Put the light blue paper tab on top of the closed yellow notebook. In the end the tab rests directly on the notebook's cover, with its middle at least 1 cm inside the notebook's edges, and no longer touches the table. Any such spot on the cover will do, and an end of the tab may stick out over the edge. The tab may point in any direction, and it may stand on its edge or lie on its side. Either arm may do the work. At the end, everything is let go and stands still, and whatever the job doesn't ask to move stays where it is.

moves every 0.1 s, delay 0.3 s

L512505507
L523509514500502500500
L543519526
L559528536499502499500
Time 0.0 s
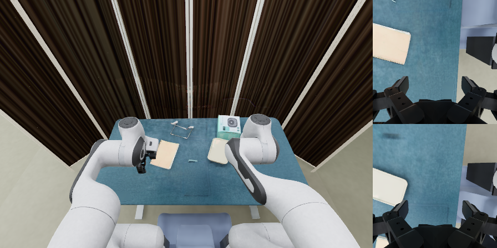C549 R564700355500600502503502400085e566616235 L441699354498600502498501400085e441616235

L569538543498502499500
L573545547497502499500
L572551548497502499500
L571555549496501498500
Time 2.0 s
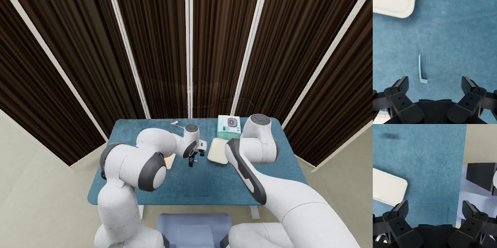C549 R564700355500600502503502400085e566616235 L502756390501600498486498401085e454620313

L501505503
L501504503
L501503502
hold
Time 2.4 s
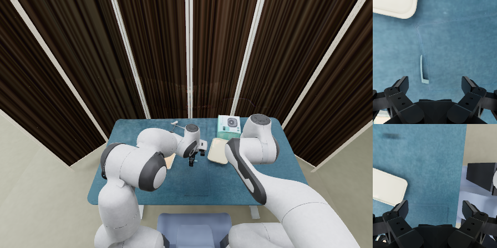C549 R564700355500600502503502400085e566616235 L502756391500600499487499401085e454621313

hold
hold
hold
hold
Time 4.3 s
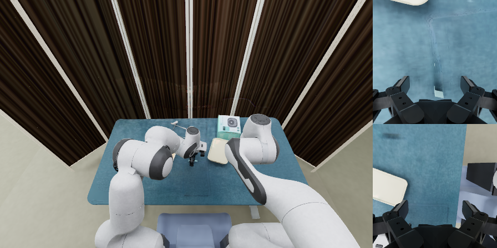C549 R564700355500600502503502400085e566616235 L502770398499600499487499401072e457630324

L500500501500500500460
L500500500500500500460
L500500500500500500467
L500500500500500500477
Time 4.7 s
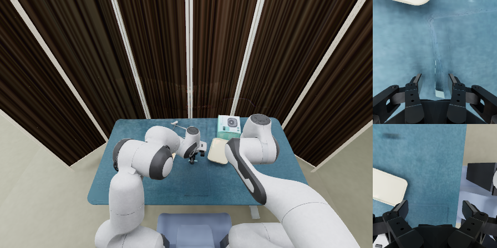C549 R564700355500600502503502400085e566616235 L503770398499600500488500401037e458630325

L500500500500500500487
hold
hold
hold
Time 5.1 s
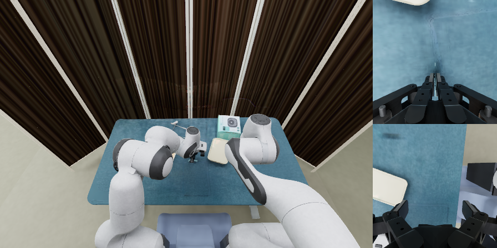C549 R564700355500600502503502400085e566616235 L503770398499600500488500401003e457630324

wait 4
L499486500
L497472501
L487459503
L476448503
L473454500
L476466496
L482479490497501499497
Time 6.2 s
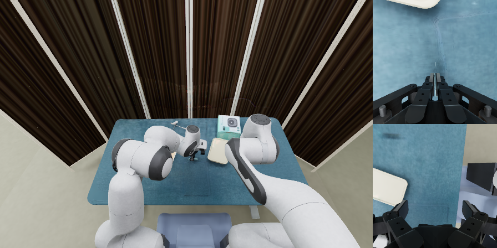C549 R564700355500600502503502400085e566616235 L501764401499600502488502401003e456628322

L487488486496502499497
L489492485496502498497
L490492486496502498497
L492491487497502498497
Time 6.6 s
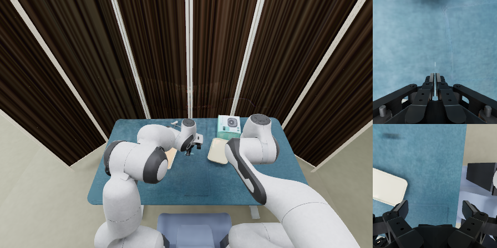C549 R564700355500600502503502400085e566616235 L496757405498600503489503401003e454624319

L494491487497502499497
L496491486497502499497
L497491486497502499497
L497491486497501499497
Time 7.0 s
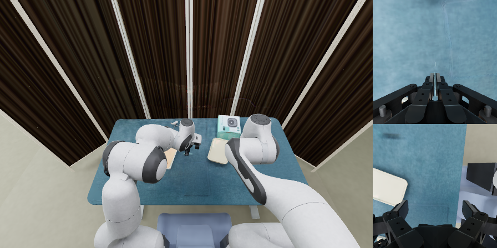C549 R564700355500600502503502400085e566616235 L494757405499600502489502401003e453624319

L497491486497501499497
L497492487497501499497
L498494491
L498496495
L500499498
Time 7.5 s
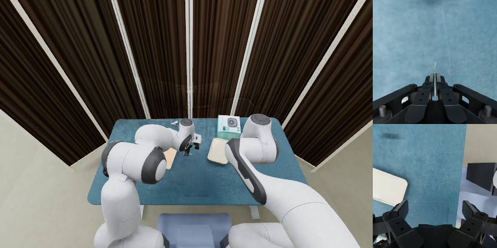C549 R564700355500600502503502400085e566616235 L494756403499600501488501401003e453623318

hold
L501503501
L501503502
L501502502
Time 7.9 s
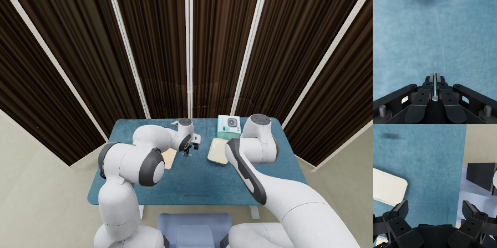C549 R564700355500600502503502400085e566616235 L493754401500600500487500401003e452622316

L501502503
L501502503
L501502503
L501502503
L501502503
L488501507
L474500511
L452499517
L434498522
L422501525
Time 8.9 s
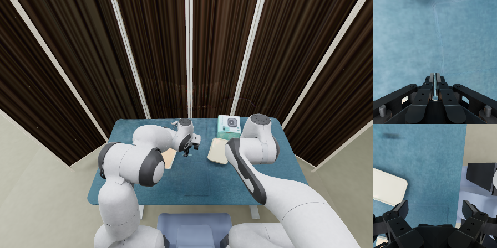C549 R564700355500600502503502400085e566616235 L492754401500600499487499401003e451622316

L418504526
L428511523
L440518521
L460525516
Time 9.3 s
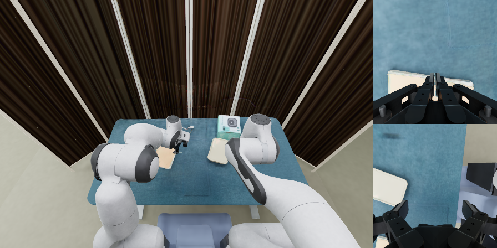C549 R564700355500600502503502400085e566616235 L473754407500600499488499401003e446622317

L476529514
L489527512
L497523510
L499518509
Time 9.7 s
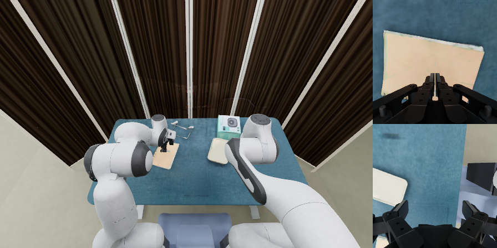C549 R564700355500600502503502400085e566616235 L453758411499600498489498401003e440624320

L499515509503501500497
L499510508503501501497
L498506508503501501497
L498503507503501501497
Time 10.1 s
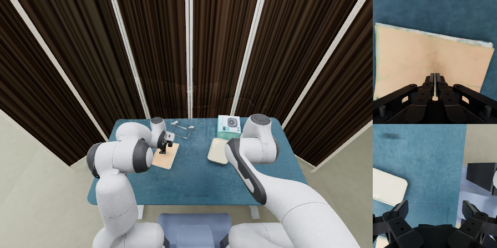C549 R564700355500600502503502400085e566616235 L452766412501600497488497401003e439627324

L498501507503501501497
L498501507503501501497
L497501507503501501497
L498501505
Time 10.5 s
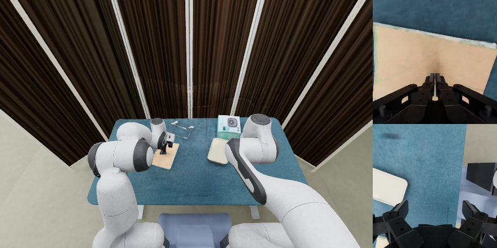C549 R564700355500600502503502400085e566616235 L452767412501600497488498401003e439628325

L499501503
hold
hold
hold
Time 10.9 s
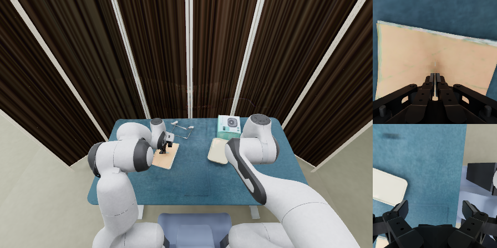C549 R564700355500600502503502400085e566616235 L452767414501600500488500401003e439628326

hold
hold
hold
hold
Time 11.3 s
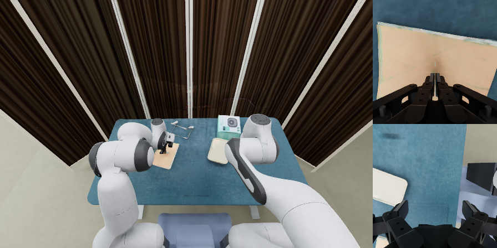C549 R564700355500600502503502400085e566616235 L452767414500600500487500401003e440629326

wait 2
L500500500499500500522
L500500500499500500522
L500500500499500500520
L500500499499500500511
hold
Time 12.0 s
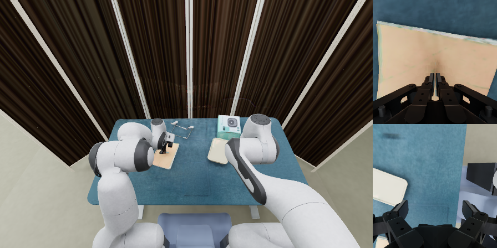C549 R564700355500600502503502400085e566616235 L452767414500600500487500401010e440629326

hold
hold
hold
hold
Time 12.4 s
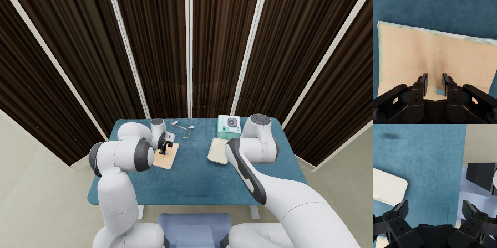C549 R564700355500600502503502400085e566616235 L452767414500600500487500401025e440629326

hold
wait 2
L500488500500500500525
L500476500500500500525
L500458496500500500540
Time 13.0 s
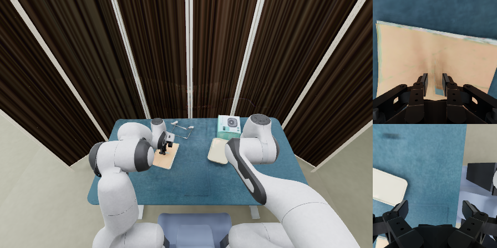C549 R564700355500600502503502400085e566616235 L452767414500600500487499401025e440629326

L500442491501500500533
L499439482501500499539
L499441474501500499529
L499457469500500498520
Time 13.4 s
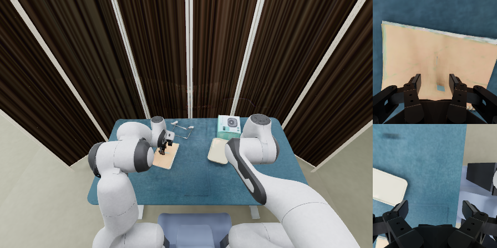C549 R564700355500600502503502400085e566616235 L451763415499600499487499401051e440627324

L500470467500500498511
L501484473
L501492479
L502496484
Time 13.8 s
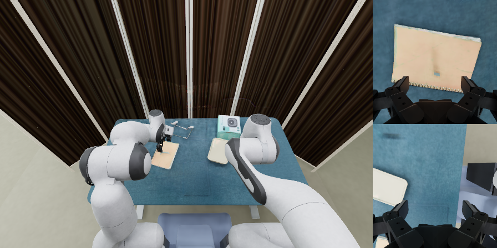C549 R564700355500600502503502400085e566616235 L450748413498600500488500401084e440620315

L502497488
L503496490
L503495490
L502495492
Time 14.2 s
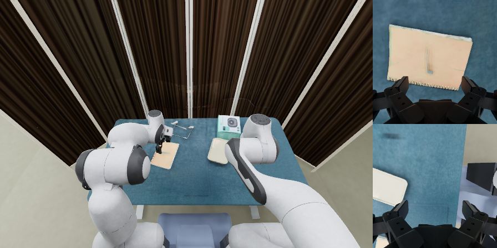C549 R564700355500600502503502400085e566616235 L450746409497600499488499401085e441618311

L501496494
L500497497
hold
L501501502
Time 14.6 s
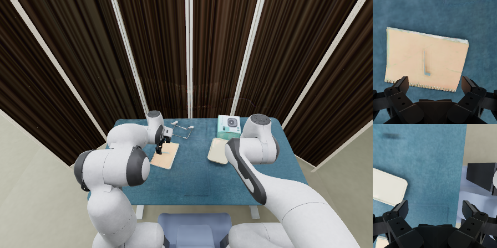C549 R564700355500600502503502400085e566616235 L451745407499600499488499401085e440617309

L501502503
L501502503
L500502503
L500502503
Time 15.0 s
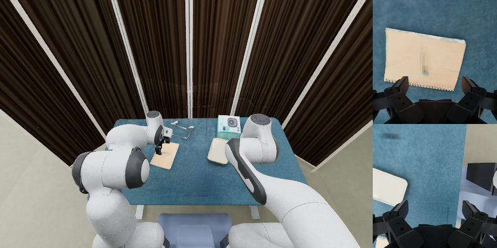C549 R564700355500600502503502400085e566616235 L451744406500600499487499401085e441616308

L500502502
L500502502
L500502502
L500502502
L500502502
L500502502
L500502502
L500501502
L500500502
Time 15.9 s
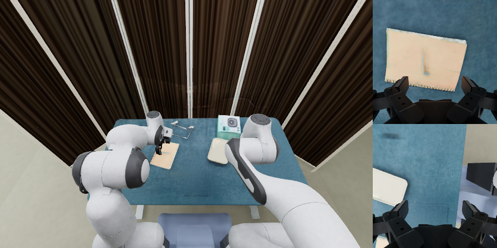C549 R564700355500600502503502400085e566616235 L451744406500600500487500401085e441616308

L500499502
L500499502
hold
hold
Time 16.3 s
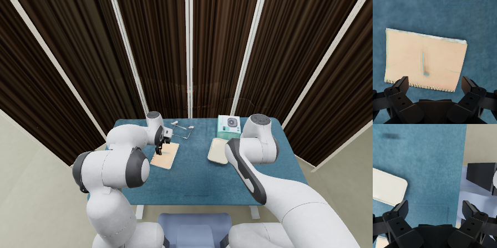C549 R564700355500600502503502400085e566616235 L451745406500600500487500401085e441617308

hold
hold
hold
hold
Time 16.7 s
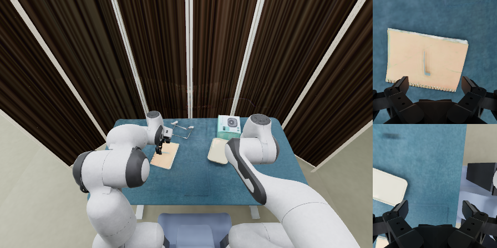C549 R564700355500600502503502400085e566616235 L451744407500600500487500401085e441617308

done
